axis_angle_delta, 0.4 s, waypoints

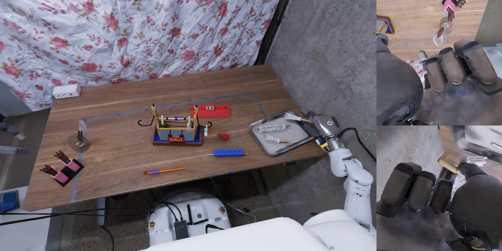R 485 -656 101, 69 -8 -72, -62 45 -64, 7, tips -40 -147 232, -41 -164 235, -20 -140 138, -1 -141 133, 16 -150 128. L 360 444 424, -8 -37 -93, 81 52 -27, 59, tips -91 129 214, -93 203 219, -43 153 124, -25 150 119, -9 162 112. Camera 41 38 878, 56 -10 -83, -18 -98 0

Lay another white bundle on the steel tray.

right position: 0.2 -0.3 -2.4; rotation: 0.91 0.42 -0.07 0.2; gripper: 0.0; thumb: 0.0 0.0 0.0; index: 0.0 0.0 0.0; middle: 0.0 0.0 0.0; ring: 0.0 0.0 0.0
left position: 0.0 0.0 0.0; rotation: -0.56 0.83 0.03 0.9; gripper: 5.9; thumb: 0.0 0.0 0.0; index: 0.0 0.1 0.0
